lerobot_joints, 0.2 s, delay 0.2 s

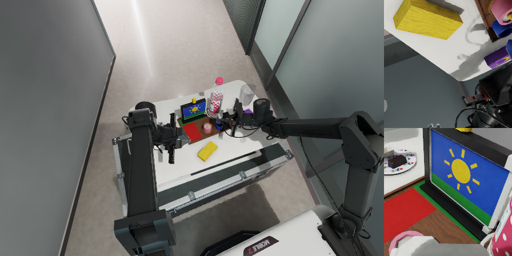R joints 13 121 73 27 -32 -15, 532 -81 101, 64 70 -32, 75 -66 4, 22. L joints -10 127 127 -80 42 -74, 435 111 171, -1 -69 -72, 88 -35 33, 0. Camera 142 209 709, 52 -20 -83, -37 -93 0
{"right_j1.pos": 13.1, "right_j2.pos": 121.3, "right_j3.pos": 73.3, "right_j4.pos": 27.2, "right_j5.pos": -31.8, "right_j6.pos": -15.2, "right_grip.pos": 25, "left_j1.pos": -9.9, "left_j2.pos": 126.8, "left_j3.pos": 126.6, "left_j4.pos": -79.7, "left_j5.pos": 42.4, "left_j6.pos": -73.8, "left_grip.pos": 0}

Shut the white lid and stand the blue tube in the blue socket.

{"right_j1.pos": 11.9, "right_j2.pos": 122.7, "right_j3.pos": 74.4, "right_j4.pos": 26.2, "right_j5.pos": -32.2, "right_j6.pos": -14.4, "right_grip.pos": 0, "left_j1.pos": -9.9, "left_j2.pos": 126.8, "left_j3.pos": 126.6, "left_j4.pos": -79.7, "left_j5.pos": 42.4, "left_j6.pos": -73.8, "left_grip.pos": 0}
